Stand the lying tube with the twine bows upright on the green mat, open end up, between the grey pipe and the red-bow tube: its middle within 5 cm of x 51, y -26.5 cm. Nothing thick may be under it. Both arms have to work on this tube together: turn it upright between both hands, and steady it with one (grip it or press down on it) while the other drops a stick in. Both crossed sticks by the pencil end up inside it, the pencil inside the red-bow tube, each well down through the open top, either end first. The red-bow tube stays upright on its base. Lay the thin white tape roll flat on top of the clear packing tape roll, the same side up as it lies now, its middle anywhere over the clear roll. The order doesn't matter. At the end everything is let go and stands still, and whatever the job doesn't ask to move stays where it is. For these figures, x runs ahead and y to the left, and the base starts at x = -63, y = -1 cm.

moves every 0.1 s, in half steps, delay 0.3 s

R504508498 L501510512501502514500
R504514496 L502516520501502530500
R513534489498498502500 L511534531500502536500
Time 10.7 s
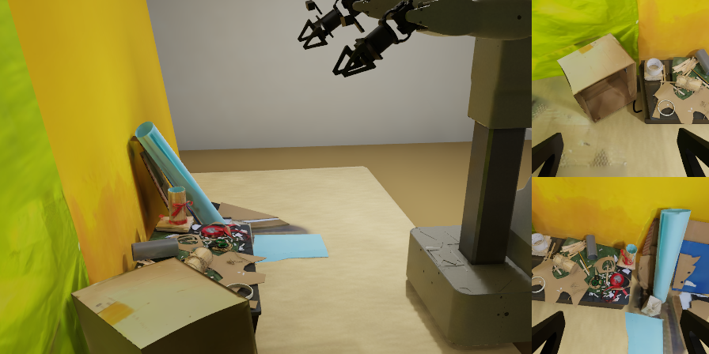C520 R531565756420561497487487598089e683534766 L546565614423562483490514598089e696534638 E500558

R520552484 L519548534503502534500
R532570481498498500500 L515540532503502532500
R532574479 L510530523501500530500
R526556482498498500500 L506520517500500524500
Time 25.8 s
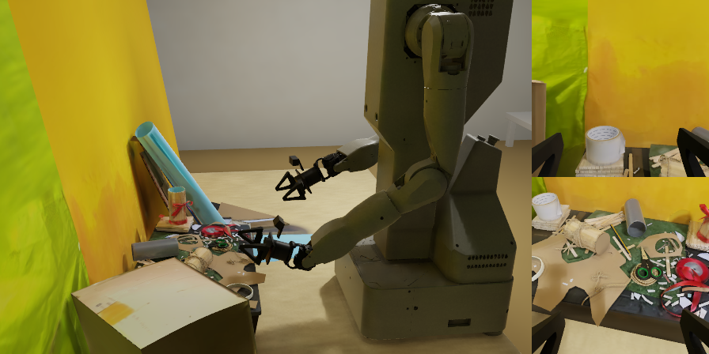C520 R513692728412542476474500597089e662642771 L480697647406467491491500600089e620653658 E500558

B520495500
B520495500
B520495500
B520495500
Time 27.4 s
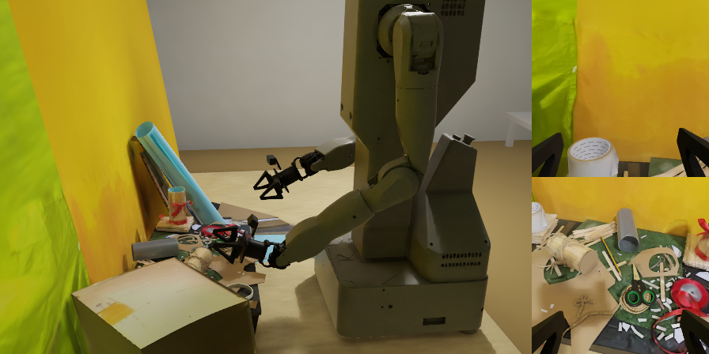C520 R492692730412542476474500597089e641642773 L459697650406467491491500600089e600653661 E500558

B520495500
B520495500
B520495500
B520495500
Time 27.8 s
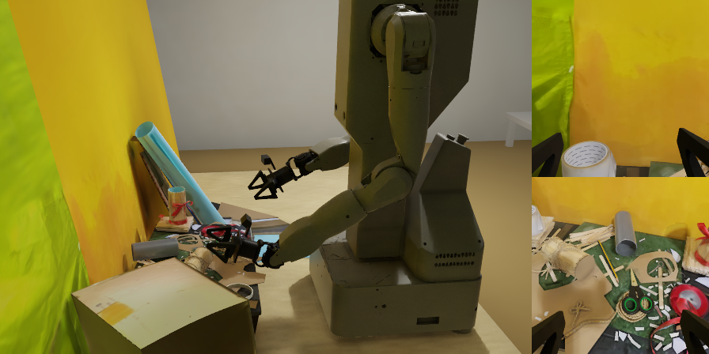C520 R487692731412542476474500597089e636642774 L454697650406467491491500600089e595653661 E500558

B520495499
B520495500
B520495500
B520495500
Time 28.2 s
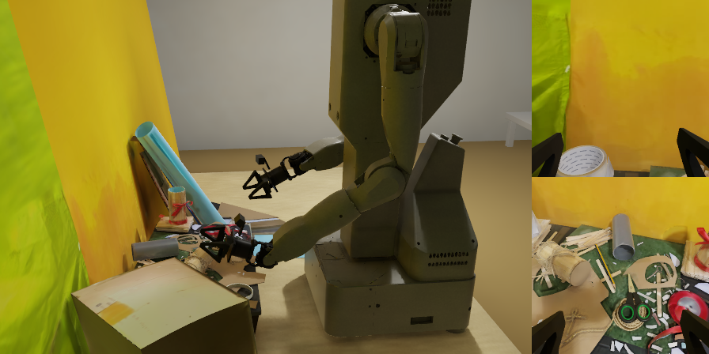C520 R483692731412542476474500597089e632642775 L450697651406467491491500600089e590653662 E500558

B520495500
B520495500
B520495500
B520495500
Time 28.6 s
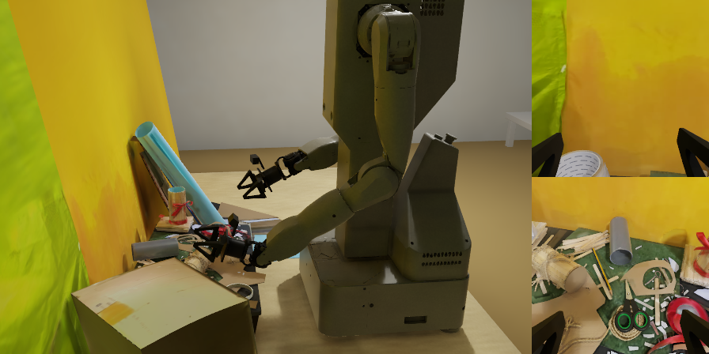C520 R477692732412542476474500597089e626642775 L444697652406467491491500600089e585653662 E500558

B520495500
B521494500
B521494500
B521495500
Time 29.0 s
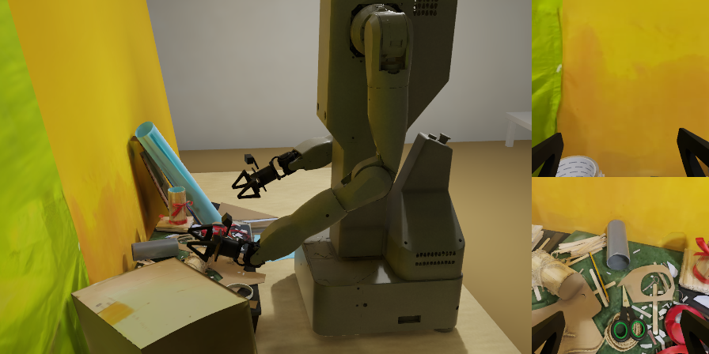C520 R472692733412542476474500597089e621642776 L439697652406467491491500600089e580653663 E500558

B520495500
B520495500
B520495500
B520495500
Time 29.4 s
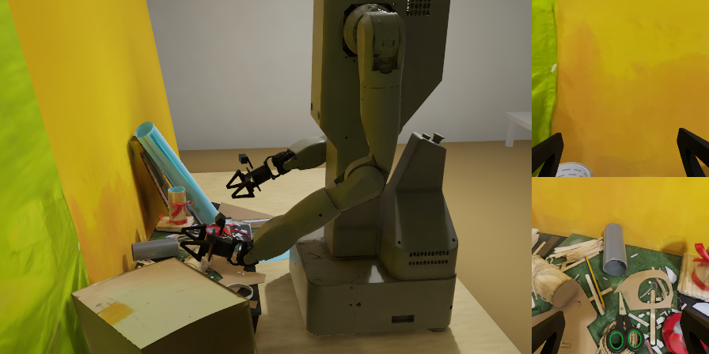C520 R467692733412542476474500597089e616642777 L434697653406467491491500600089e575653664 E500558

B520495500
B520495500
B520495500
B520495500
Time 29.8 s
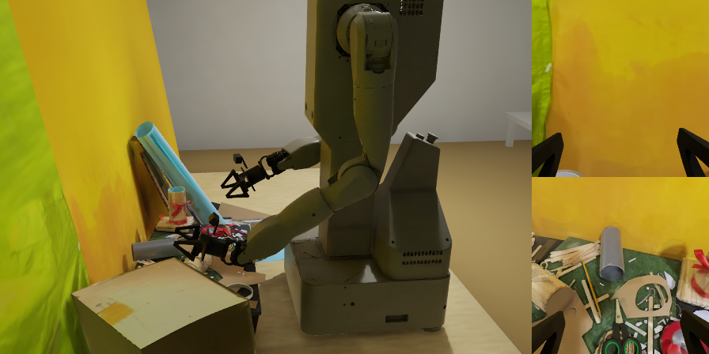C520 R462692734412542476474500597089e611642777 L429697654406467491491500600089e570653664 E500558

B520495500
B520495500
B520495500
B520495500
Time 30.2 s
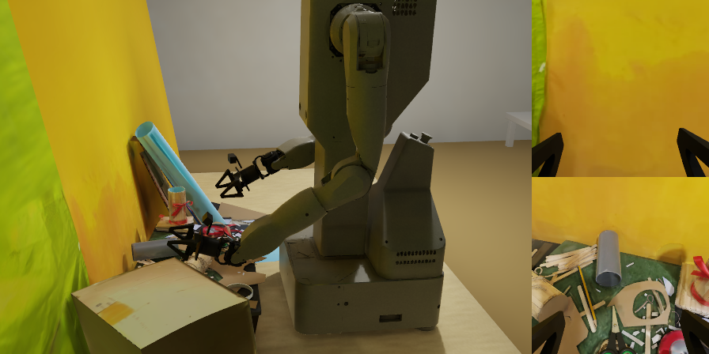C520 R458692735412542476474500597089e607642778 L425697654406467491491500600089e565653665 E500558

B515496500
B510497500
B506498500
hold
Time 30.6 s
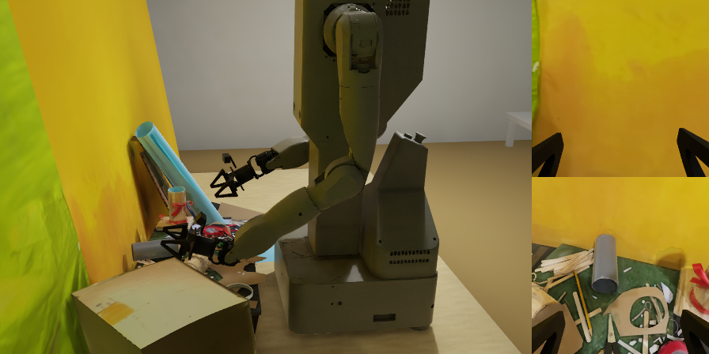C520 R452692735412542476474500597089e602642778 L419697655406467491491500600089e560653666 E500558

hold
hold
hold
R498512496500496498500 L521510494501500488500
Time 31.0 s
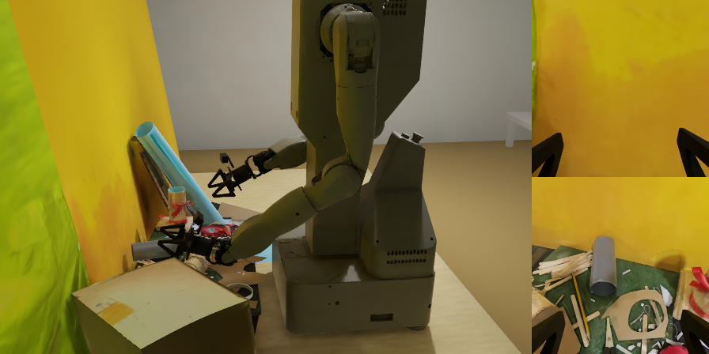C520 R451692736412542476474500597089e599642779 L418697655406467491491500600089e559653666 E500558

R495520489501494494500 L540518486502500478500
R490536481503492488490 L566528478503500470489
R481540472505490486490 L581540472502500462489
R480526476503492492494 L564530480501500472494
R480528478503492490492 L560522482502500476493
R482542474505488486492 L560524480503500470493
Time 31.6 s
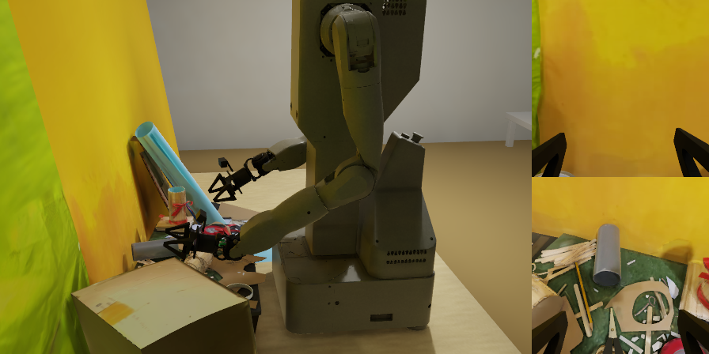C520 R451697734415547474471501596085e598643779 L422698653403478491491499600085e568653664 E500558

R486538475503490488495 L548512485502502478500
R478532478503492490491 L558524484503502474493
R479540472503490486491 L566534478503500464493
R484536474503490486495 L554516483502500476500
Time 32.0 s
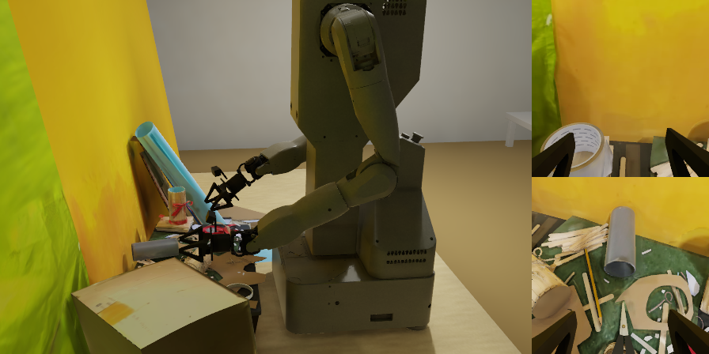C520 R448705728423555469463501593070e590646779 L435703649400501491491500600071e585651661 E500558

R478532476503490488491 L558522484501500474492
R476540474505488486491 L566530482503500466492
R482536478505490488495 L548512485502500478500
R478532476503490490492 L554524481503500474493
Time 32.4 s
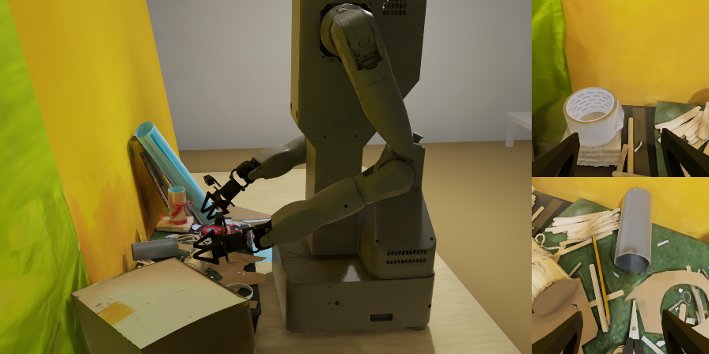C520 R446711723430563465458503591059e582649778 L446708645403521491490500600062e597647658 E500558

R477542470504488484491 L562534484503502464493
R477558464506486480486 L564528484504502460489
R467550465506486482491 L566534480502500458493
R469544469506486484487 L562542484503500466492
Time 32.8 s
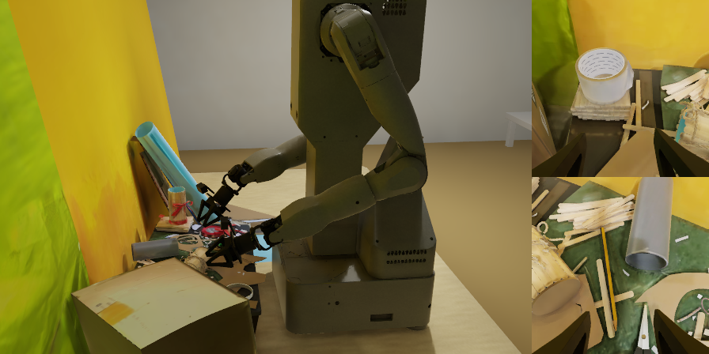C520 R443719718439570462451505587046e573651778 L456712642409541491490499600051e604644655 E500558

R474542473505488486492 L557546488503500474500
R481530484505492490500 L543540490502500482500
R487530489503496494500 L539550496502500484495
R489530487500496496500 L532558499502500482495
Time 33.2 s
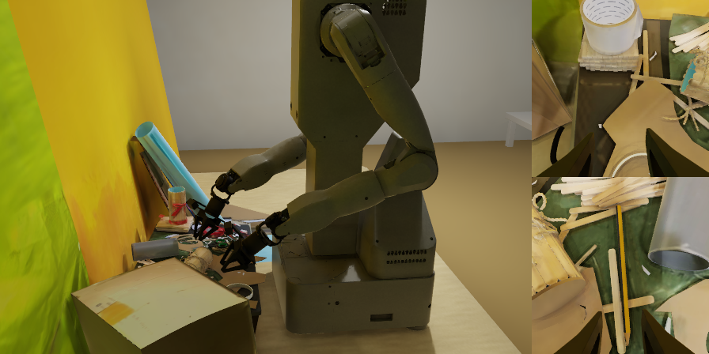C520 R439729712453579460443508582028e560653776 L468718639422562493490499600039e610642652 E500558

R495532485501496494500 L530560501502500482500
R493524487 L522548500501502486500
R491514491500498498500 L510532503503502492500
R493512491500498498495 L506526503501500492500
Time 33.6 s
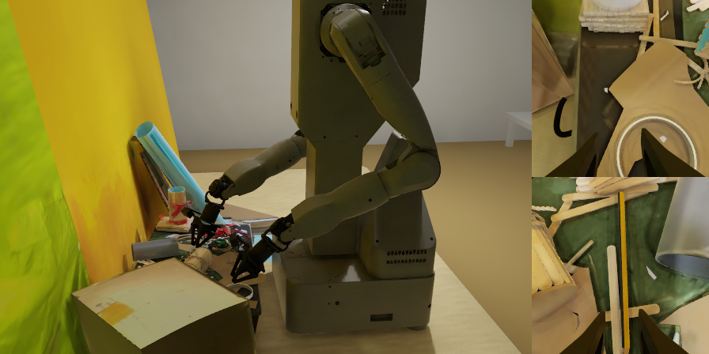C520 R438736710459582460441509580025e553653774 L476727637430571493490500599033e611641651 E500558

R495512491500498498495 L506524503501500492500
R497512494 L506524505501500494500
R499510492 L506520503500500496500
R499508494 L506520505501500494500
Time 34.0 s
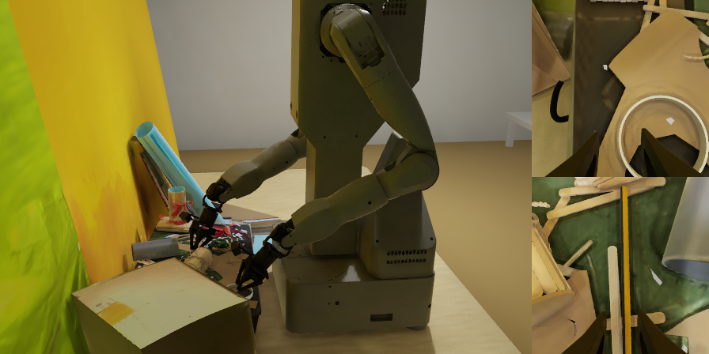C520 R437739709461583460440510579024e550653773 L479733637435575494490500600033e610641651 E500558

R499508494500498498500 L506520505
R497508494 L504518504500502496500
R495506493 L504516502
R496504496 L500510504
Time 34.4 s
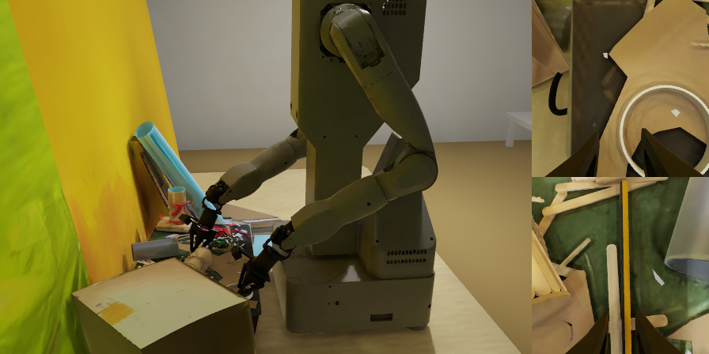C520 R437741709462583460440510579021e549653772 L481737637438578494490500599033e609642651 E500558

R498504496 L498506504
R498502496 L498504504
R498502496 L498504504
R498502496 L500506504
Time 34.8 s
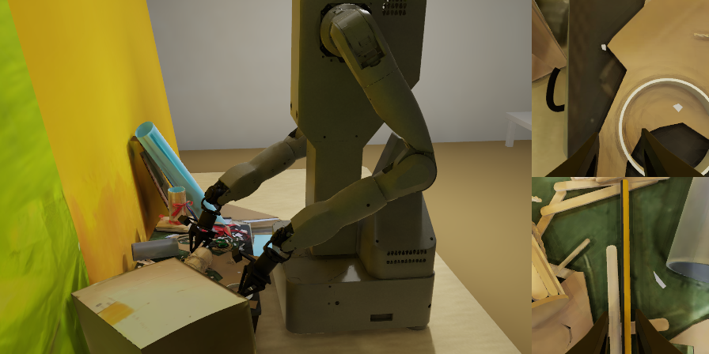C520 R436741708463584460439511579021e548653772 L481738637439579494490500600033e609642651 E500558

L500504504
L500504502
hold
hold
hold
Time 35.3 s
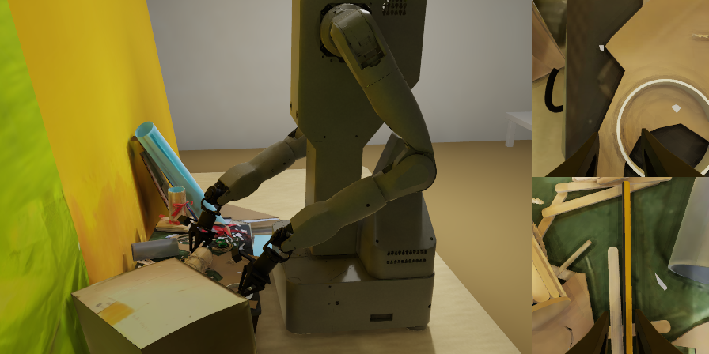C520 R436741708463584460439511579021e547653772 L481739638439579494490500600033e608642651 E500558

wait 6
R496506500 L496510500
R492510499 L492516499
R490512499 L490520497
R490510497 L488516497
R492508497 L492514497
R496508500 L494512499
R498508500 L496514498
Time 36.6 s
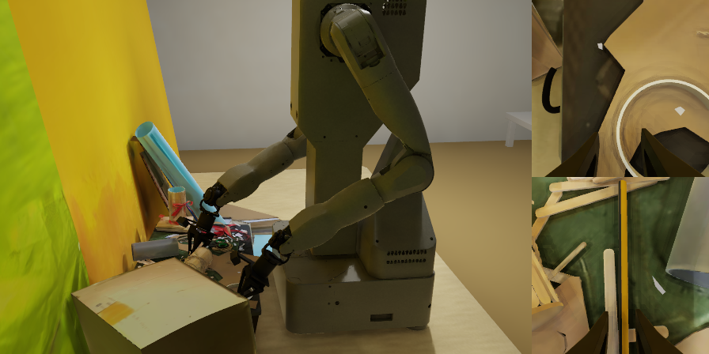C520 R435743708463584460439511579021e546653771 L480741638439579494491500600033e607643651 E500558

R500510500 L498514500
R502510498 L498512500
R500506498 L500508500
R500504500 L498504498
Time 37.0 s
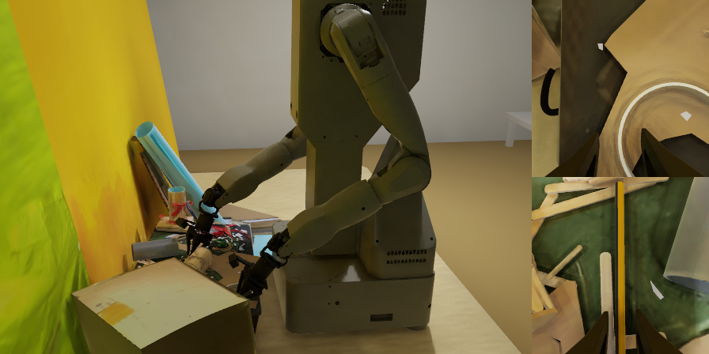C520 R434744708462584460439511579021e544653771 L479743637439579494490500600033e605644651 E500558

R500504500500498500480 L498504500500500500467
R500504500500498500480 L500504500500500498467
R500504502500500500492 L500504498500500498482
R500504502500500500494 L500504500500500500495
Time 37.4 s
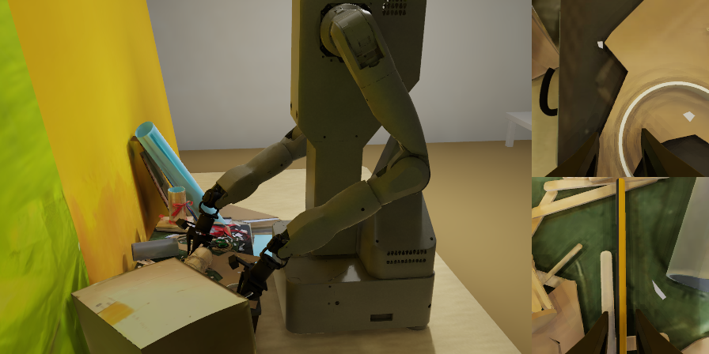C520 R434744707463584460439511579014e544653770 L479744637439579494491500600026e604644651 E500558

R500504502500500500494 L500502500500500500495
R500504502500500500494 L500504500500500500495
R500504500
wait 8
R500480502493498513494 L500482500
R502458502486496525494 L500462500
R503446508487494531494 L496448498
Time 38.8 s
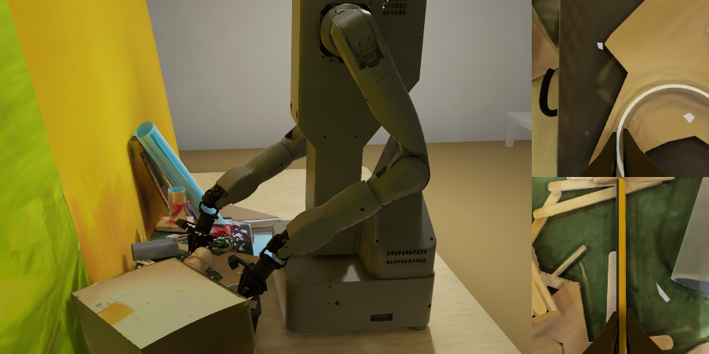C520 R434744707463583459439511578007e545653771 L479744637439579494491500600005e604644651 E500558

R520462518492494525494 L499450492
R518466520510494525494 L485452487
R510466519526494525494 L470450481
R509462511530494523494 L452452473
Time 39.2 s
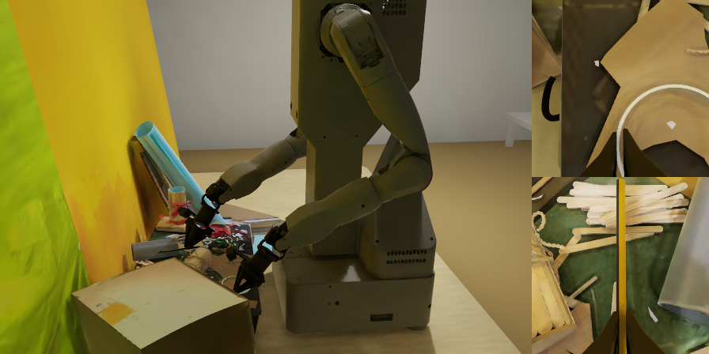C520 R432733705450571450434507575007e549653775 L477736638439579495491499600005e606643650 E500558

R507460511530496523494 L437452468
R505458515532496523494 L425452467
R504458517532496523494 L425452469
R506466521530496523494 L428456471
